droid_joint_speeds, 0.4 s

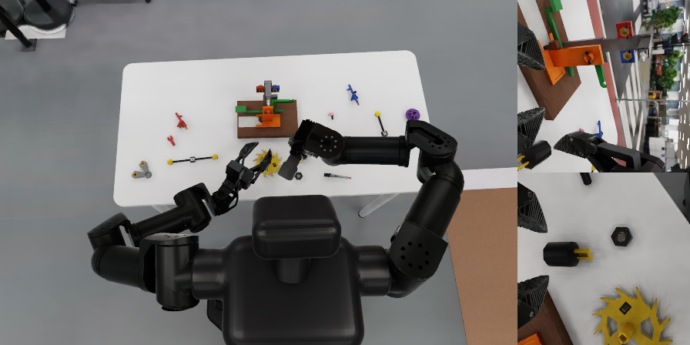R joints -79 -37 104 -113 32 24 78, 429 -104 77, 22 -13 -97, 50 87 0, 50. L joints -20 55 -69 -116 40 -7 27, 428 42 105, 80 -54 -25, -56 -83 0, 44. Camera -24 57 1250, 30 0 -95, -2 -100 -1

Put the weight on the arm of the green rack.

[0.08, 0.07, 0.05, 0.20, 0.02, -0.06, -0.12, 0.47, 0.00, 0.00, 0.00, 0.00, 0.00, 0.00, 0.00, 0.53]
